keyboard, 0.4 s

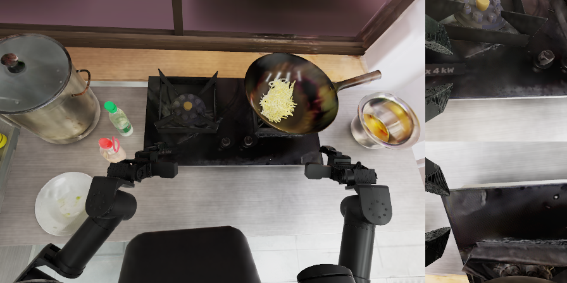R 491 893 264, 8 88 47, -2 -47 88, 47. L -97 903 266, 37 81 45, 5 47 -88, 45. Camera 1076, 7 94 34, 100 -8 0

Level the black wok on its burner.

R> a14 r20 s4 i3 j1 x2 L> a9 r8 s8 i2 q1 j1 x1
